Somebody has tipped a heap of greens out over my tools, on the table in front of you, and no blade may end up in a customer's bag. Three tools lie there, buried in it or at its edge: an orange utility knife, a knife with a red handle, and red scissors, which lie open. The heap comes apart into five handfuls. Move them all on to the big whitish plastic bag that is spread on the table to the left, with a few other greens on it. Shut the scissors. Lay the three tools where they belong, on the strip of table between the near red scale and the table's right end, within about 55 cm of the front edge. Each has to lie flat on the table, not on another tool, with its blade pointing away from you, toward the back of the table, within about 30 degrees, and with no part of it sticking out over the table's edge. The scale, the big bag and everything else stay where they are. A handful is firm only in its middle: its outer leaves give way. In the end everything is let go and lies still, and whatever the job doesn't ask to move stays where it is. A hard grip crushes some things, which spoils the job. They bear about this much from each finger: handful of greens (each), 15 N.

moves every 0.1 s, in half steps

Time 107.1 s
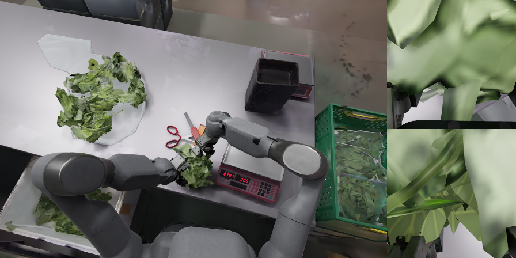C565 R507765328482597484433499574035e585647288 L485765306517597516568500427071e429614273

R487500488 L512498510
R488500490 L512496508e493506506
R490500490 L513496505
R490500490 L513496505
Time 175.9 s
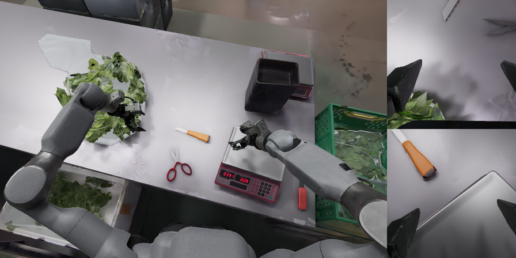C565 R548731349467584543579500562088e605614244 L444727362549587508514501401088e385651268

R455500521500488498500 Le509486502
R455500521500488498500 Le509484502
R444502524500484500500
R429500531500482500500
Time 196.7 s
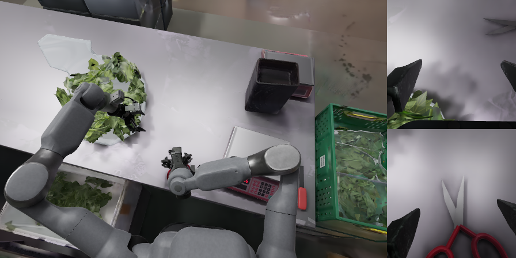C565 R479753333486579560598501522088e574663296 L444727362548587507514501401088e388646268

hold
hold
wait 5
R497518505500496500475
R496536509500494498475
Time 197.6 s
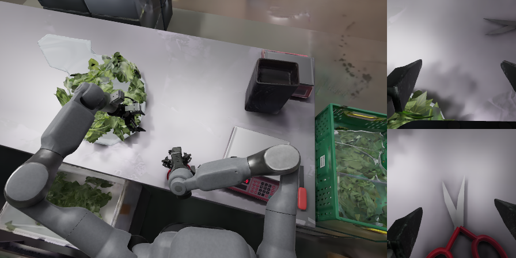C565 R479755334485579560597500523076e574664296 L444727362548587507514501401088e388646268

R498550511500496498481
R494546511500496498494
R495538505
R495528507e499532504
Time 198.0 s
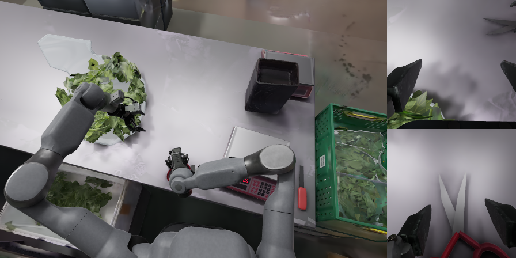C565 R479763336485579560597499526064e573668297 L444727362548587507514501401088e388646268

R495524505e503534504
R496522503
R499512504
R499510504
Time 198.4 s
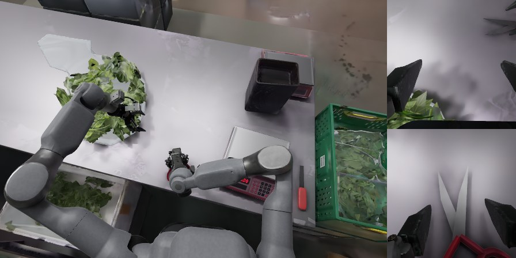C565 R478766337485579560597499525064e573673298 L444727362548587507514501401088e388646268

R497512505
R496514503e504526501
R496512503e506528501
R498512502
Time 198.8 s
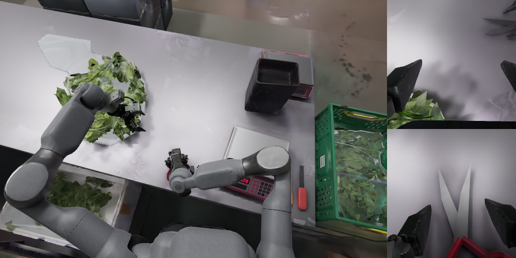C565 R478769337485579560597499526064e573677298 L444727362548587507514501401088e388646268

R501508506
R501504504500500500460
R500502502500498500460
R498500500500498500460
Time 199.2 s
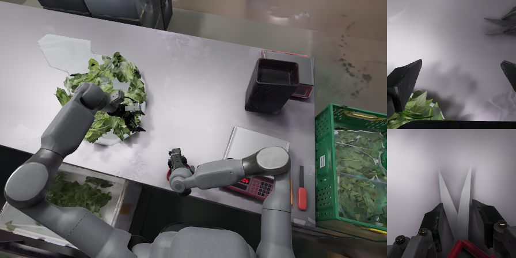C565 R478770338485579560597499526030e573677298 L444727362548587507514501401088e388646268

R500500502500500500465
R500500500500500500476
R500500500500500500489
R500500500500500500489
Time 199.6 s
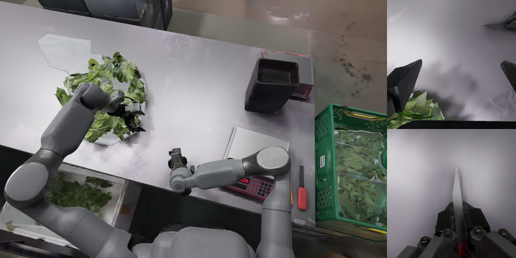C565 R478770338485579560597499526012e573677298 L444727362548587507514501401088e388646268

R500500500500500500489
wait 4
R500482500
R502464500
R516444507
R531436510502504502490
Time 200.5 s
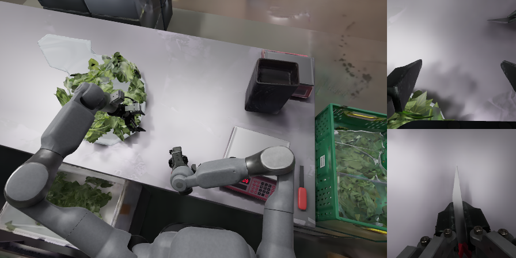C565 R480763338485579559597499526012e577673297 L444727362548587507514501401088e388646268

R554422514502508502490
R564412514500508502490
R571404518502508502490
R571402520502508502490e566432462
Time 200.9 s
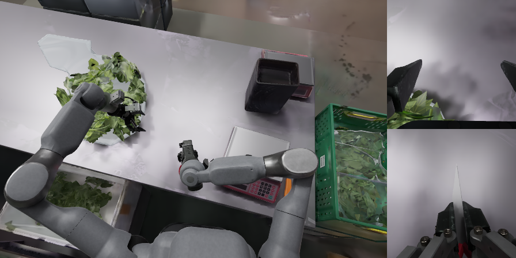C565 R493748340489580559598499520012e589665292 L444727362548587507514501401088e388646268

R579410519502508500490e570432455
R588414523504510501490
R584440520504504501490
R575460517502498502490
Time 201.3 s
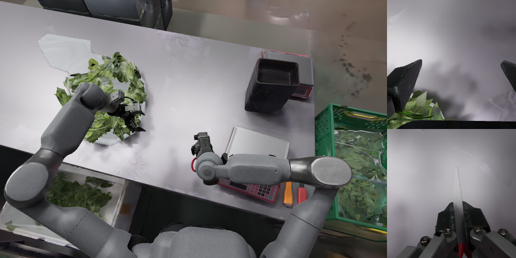C565 R510735343490579560599499517012e603656283 L444727362548587507514501401088e388646268

R570472514500496500490
R547482509
R547490509502498502490
R559494510502492500490
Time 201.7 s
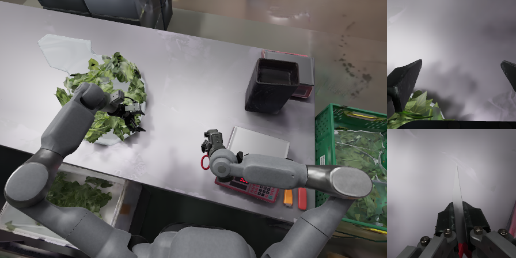C565 R520732345488579560598499520012e614656275 L444727362548587507514501401088e388646268

R580496514500496500490
R551496510
R549496509500498500490
R557496511500494500490
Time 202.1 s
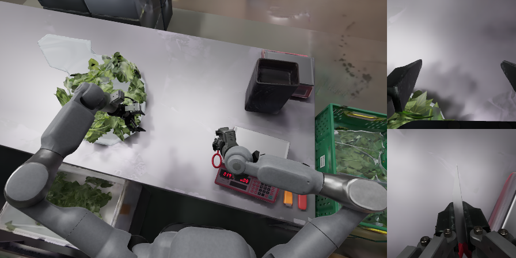C565 R531732347486579559597499524012e624658266 L444727362548587507514501401088e388646268

R578496515500496500490
R551498510e532494455
R551498510502498502490e527490454
R562496514502494500490
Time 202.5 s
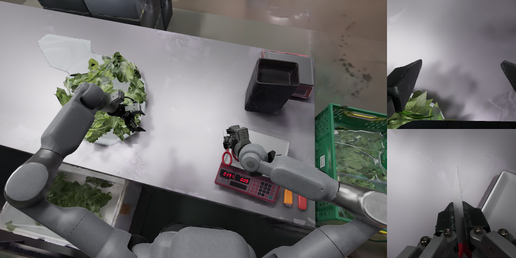C565 R542732349484579559596499528012e631659257 L444727362548587507514501401088e388646268

R583498516
R553496512500500502490
R551496510500498502490e518492458
R561498510500494500490e520488449
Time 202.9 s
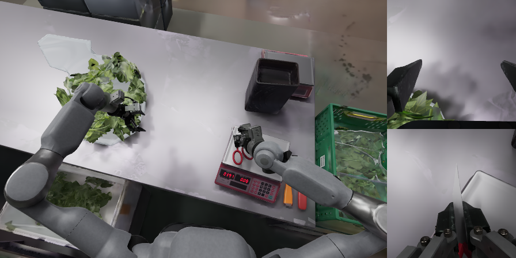C565 R553732351481579558595500531012e637660247 L444727362548587507514501401088e388646268

R583496518502496498490
R555496511
R553498510500500502490
R559498510500496502490e506476460
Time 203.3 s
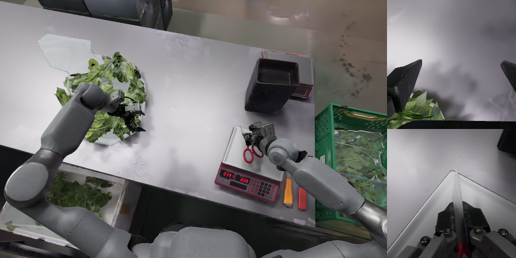C565 R564732353479579558594500534012e640660239 L444727362548587507514501401088e388646268

R583498516500498500490e503456454
R558494513
R558492513502500498490
R562496512500494500490
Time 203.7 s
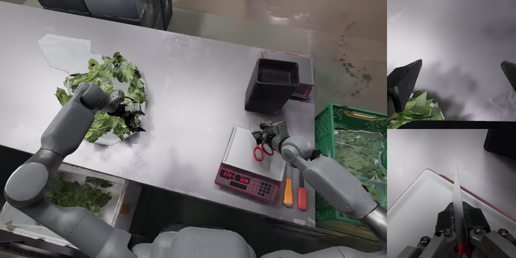C565 R575731355478579557593499537012e640655233 L444727362548587507514501401088e388646268

R583498516500496500490
R560496512
R555496511500508500490
R562496512500510500490e495476485
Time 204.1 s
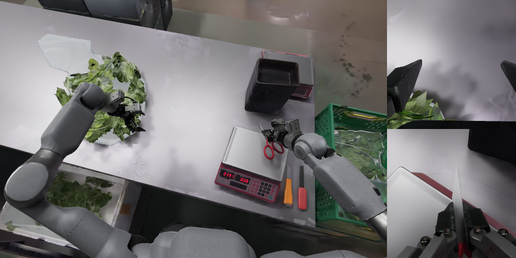C565 R587732357478579557593500536012e641653229 L444727362548587507514501401088e388646268

R578498515502514500490e494472483
R553496510502508500490
R549496509500512500490
R562494514500518500490e491474496
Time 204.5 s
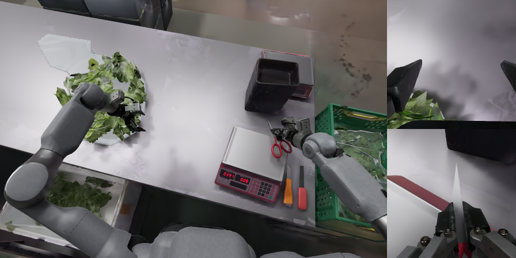C565 R599732359483579559596500528012e640650227 L444727362548587507514501401088e388646268

R579496517502522500490e487468495
R555496509502514498490
R551496510500514498490
R562496512500518498490e485468505
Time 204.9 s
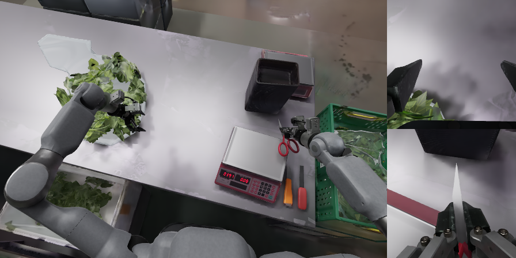C565 R611731361490579560599500516012e638646227 L444727362548587507514501401088e388646268

R578496515502522498490e479460508
R555498509502514498490
R553496510500514498490
R562496514500518500490e480468514
